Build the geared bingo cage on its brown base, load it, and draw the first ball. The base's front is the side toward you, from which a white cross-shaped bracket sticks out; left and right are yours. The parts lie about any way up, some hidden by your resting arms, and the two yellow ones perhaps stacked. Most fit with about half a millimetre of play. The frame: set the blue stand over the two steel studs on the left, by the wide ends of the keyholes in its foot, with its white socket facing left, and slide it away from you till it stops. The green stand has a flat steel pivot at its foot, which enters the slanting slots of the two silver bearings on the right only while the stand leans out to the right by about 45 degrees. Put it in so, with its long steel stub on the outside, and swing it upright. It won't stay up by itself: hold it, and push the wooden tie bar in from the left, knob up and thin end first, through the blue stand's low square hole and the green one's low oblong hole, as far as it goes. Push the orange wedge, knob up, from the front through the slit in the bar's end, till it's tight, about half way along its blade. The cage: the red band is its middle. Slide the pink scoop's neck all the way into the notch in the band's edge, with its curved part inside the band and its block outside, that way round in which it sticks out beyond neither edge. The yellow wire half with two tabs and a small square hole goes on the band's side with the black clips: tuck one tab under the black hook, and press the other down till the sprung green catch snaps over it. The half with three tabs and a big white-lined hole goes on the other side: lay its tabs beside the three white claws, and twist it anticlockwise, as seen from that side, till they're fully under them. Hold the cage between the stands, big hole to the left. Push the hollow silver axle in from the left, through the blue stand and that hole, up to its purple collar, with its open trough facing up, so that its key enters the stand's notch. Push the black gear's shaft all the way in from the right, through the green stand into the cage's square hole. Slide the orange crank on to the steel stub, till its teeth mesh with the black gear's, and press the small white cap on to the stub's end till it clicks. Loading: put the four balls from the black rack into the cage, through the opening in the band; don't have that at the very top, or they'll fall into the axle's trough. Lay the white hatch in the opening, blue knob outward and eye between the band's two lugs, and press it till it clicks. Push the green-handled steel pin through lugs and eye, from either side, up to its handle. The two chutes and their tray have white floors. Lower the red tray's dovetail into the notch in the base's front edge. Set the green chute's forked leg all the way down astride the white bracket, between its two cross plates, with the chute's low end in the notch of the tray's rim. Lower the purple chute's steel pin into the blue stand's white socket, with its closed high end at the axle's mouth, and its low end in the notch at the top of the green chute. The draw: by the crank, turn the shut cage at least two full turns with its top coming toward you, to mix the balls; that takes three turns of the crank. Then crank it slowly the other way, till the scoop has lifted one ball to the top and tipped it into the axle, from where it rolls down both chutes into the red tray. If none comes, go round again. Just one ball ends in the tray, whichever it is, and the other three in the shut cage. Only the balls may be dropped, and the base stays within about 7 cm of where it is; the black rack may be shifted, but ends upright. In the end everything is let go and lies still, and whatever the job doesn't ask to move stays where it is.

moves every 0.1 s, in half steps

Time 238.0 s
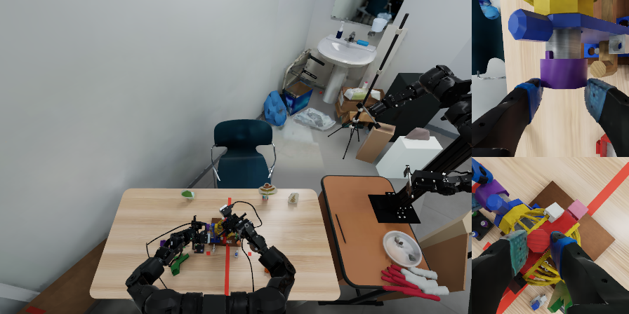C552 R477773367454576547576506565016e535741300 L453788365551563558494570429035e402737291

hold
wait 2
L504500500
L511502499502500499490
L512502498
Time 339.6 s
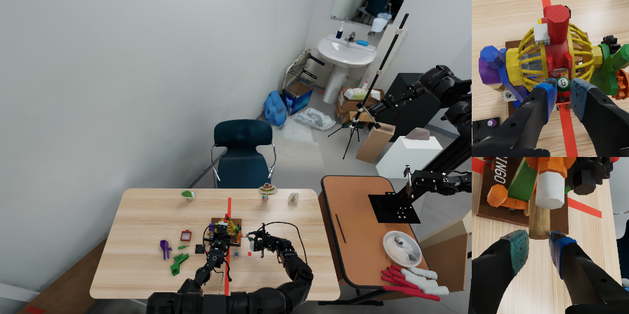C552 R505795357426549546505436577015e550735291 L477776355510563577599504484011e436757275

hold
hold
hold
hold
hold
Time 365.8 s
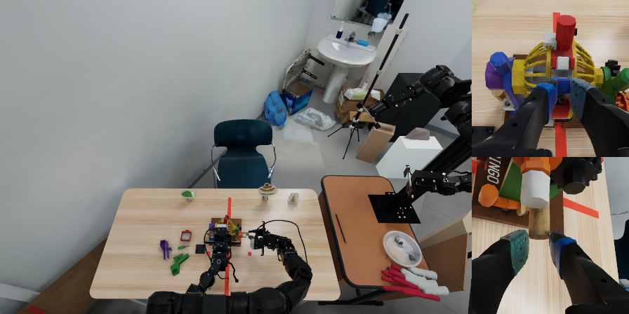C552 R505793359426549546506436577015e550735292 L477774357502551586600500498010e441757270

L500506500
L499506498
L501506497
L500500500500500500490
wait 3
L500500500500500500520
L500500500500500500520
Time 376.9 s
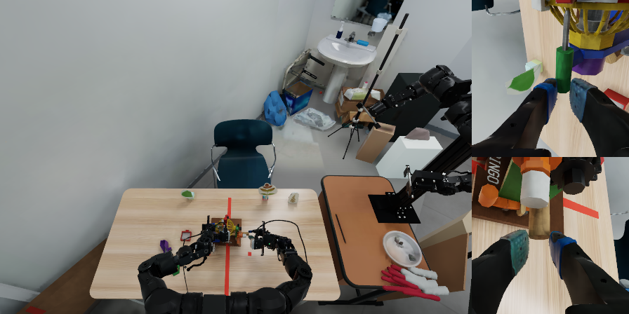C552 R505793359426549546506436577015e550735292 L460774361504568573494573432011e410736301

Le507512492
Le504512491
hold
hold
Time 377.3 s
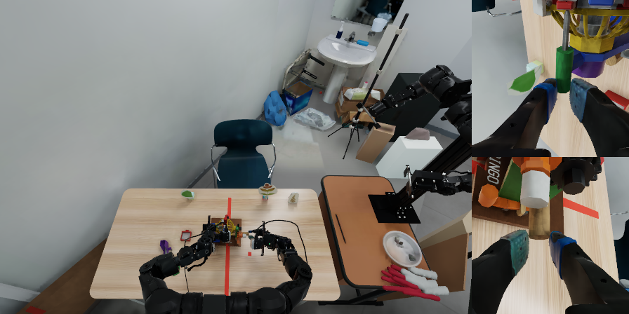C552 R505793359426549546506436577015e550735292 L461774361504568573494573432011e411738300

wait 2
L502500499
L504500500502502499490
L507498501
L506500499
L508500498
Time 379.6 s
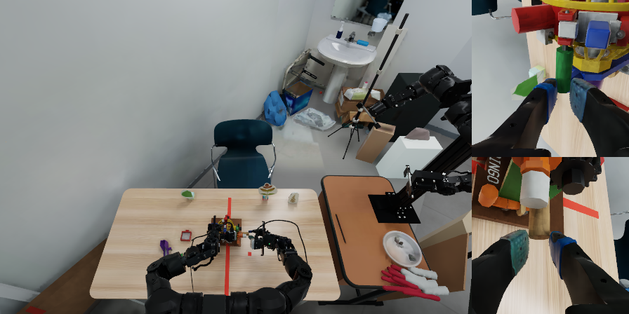C552 R505793359426549546506436577015e550735292 L467774362503567574493574433011e417741301

L511498499
L506498499
hold
hold
L502500499501500497490
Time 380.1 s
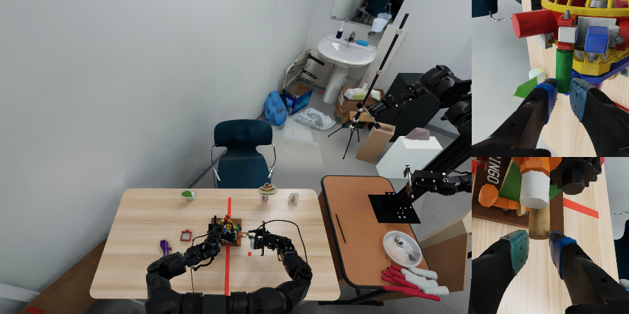C552 R505793359426549546506436577015e550735292 L468774362504567574493574433011e417741301

L501498497500500496490
L500498496
L499496494
L500500496
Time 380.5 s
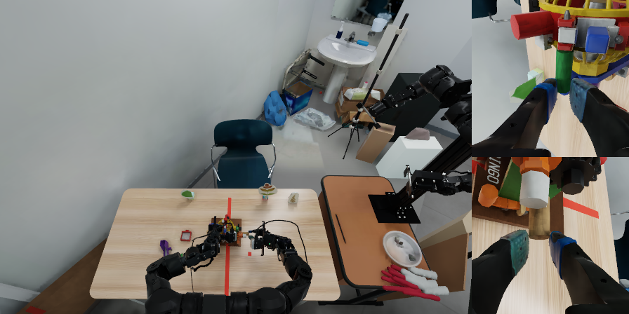C552 R505793359426549546506436577015e550735292 L468774361504568573494574433011e416741301

L501502497
L503502501
L505500502
L505498504
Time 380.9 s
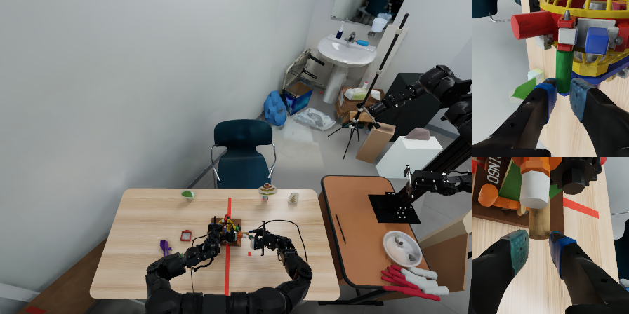C552 R505793359426549546506436577015e550735292 L468774361504567574494574433011e417741301

L505498504
L504496503
L504494500
L503496496
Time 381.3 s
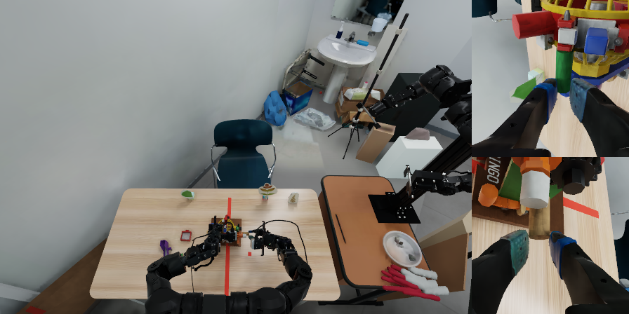C552 R505793359426549546506436577015e550735292 L468774361504568574494574433011e417741301

L500496496
L503500496
L505502497
L505502497
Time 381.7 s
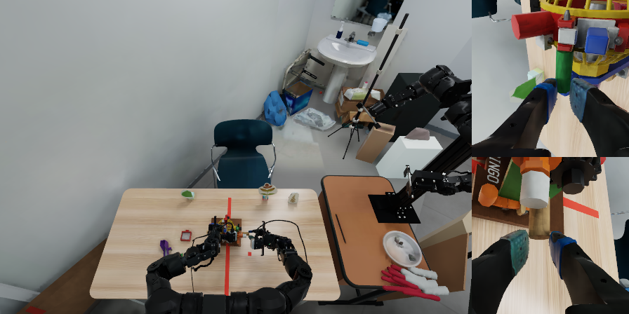C552 R505793359426549546506436577015e550735292 L468774361504568574494574433011e417741301

L504500500
L504500498
L504500498
L504500498
L504500498
hold
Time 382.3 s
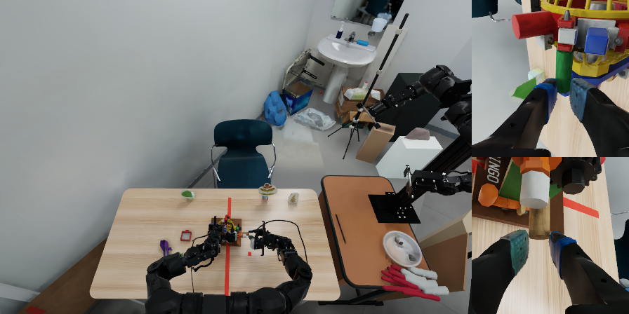C552 R505793359426549546506436577015e550735292 L468774361504567574494574433011e417741301

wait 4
L502500499500500500520
L502500499500500500520
L500500500500500500515
L486504503
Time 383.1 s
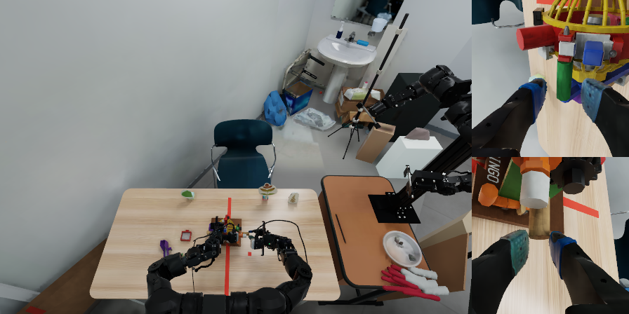C552 R505793359426549546506436577015e550735292 L471773360507567574495574433030e417741301

L486504503
L490502503
L494502501
L496502500
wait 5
R499500498500502500520
R500500500500502500520
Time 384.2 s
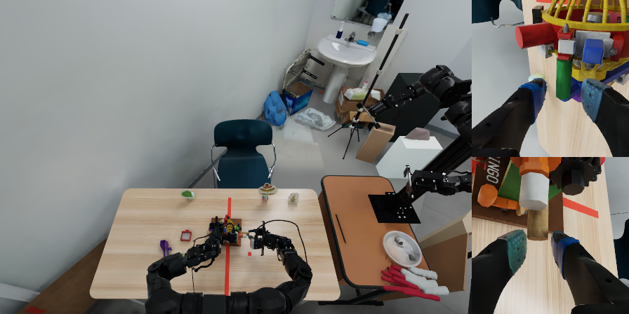C552 R505793359426549546506436577025e550735292 L470773360507567574495574433030e417741301

R500500500498500501515
hold
hold
hold
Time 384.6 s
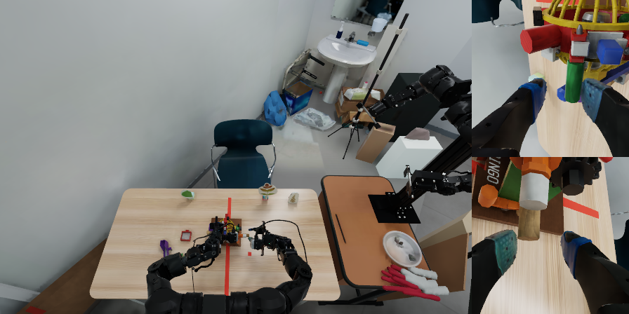C552 R505793359426549546506437577034e550735292 L470773360507567574495574433030e417741301

hold
hold
R515490490 L496482484
R532480479 L494466467
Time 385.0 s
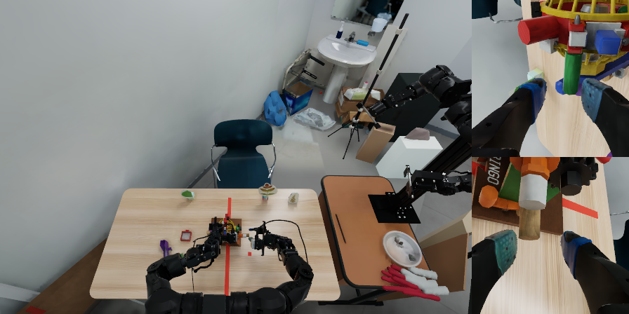C552 R507792358426549546506437577034e552734290 L468772359505567574495574433030e416741300

R553466463491518509500 L473486471500482479500
R557456450483532520500 L449516481499464460500
R547458443476542528540 L426546492494452454540
R535464447474548532540 L427554503495452453540
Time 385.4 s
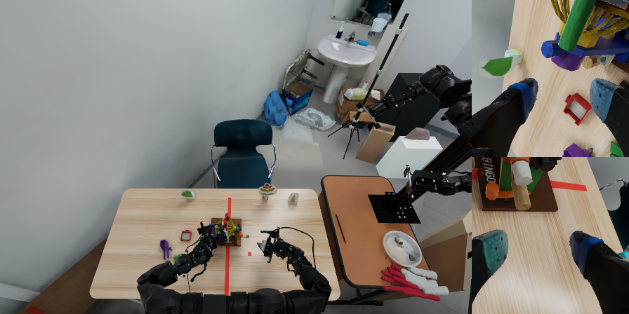C552 R518783350432543559536450578058e562726278 L458776356505567574532569435053e409743291

R528466447473548535527 L429556506497452452528
R531466447472548533508 L423560504495450453509
R532466449472550533500 L424558506495450453500
R531466447472550533500 L424558506495452453500
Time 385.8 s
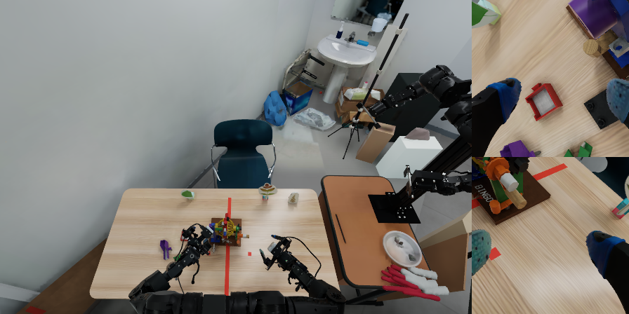C552 R526775341447540575574478564075e567715268 L445787357505568573574547452071e405744281

R530468446470550534500 L420558506495450453500e504514452
R531466447472550533500 L418560507494450454500e513518459
R514480467483528520500 L421560505495448453500
R498498483494504506500 L429560503497450452500
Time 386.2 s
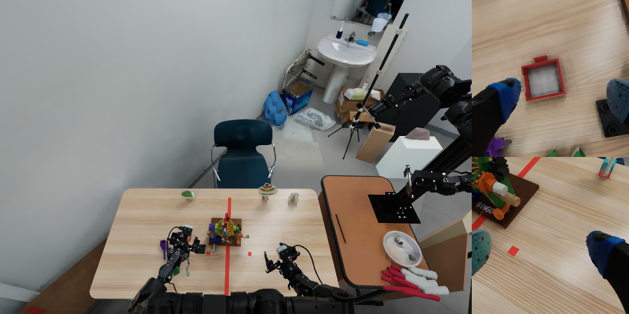C552 R532770335461543581590501543075e569703267 L428798359502569572597517482071e406747274

R497502495 L449566511496466466500
L468568521497480481500
L494542519499490489500
L498516510500496496500
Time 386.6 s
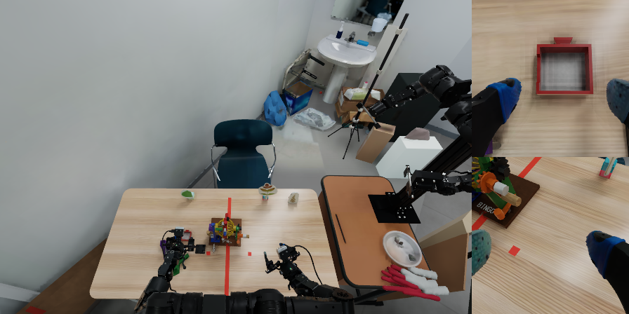C552 R532770334460543581590501543075e569703267 L421809361500571571600505495071e410749276

L502500508
L506498508
L507498505
L509496504
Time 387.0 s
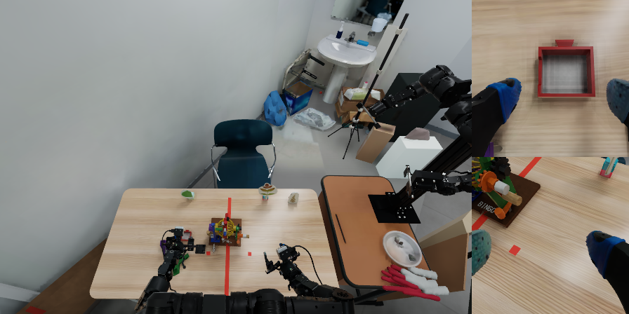C552 R531770334460543581590501544075e569703267 L421809361501571571600504495071e411749276

L507496505
L506498503
L506498503
L504498503
hold
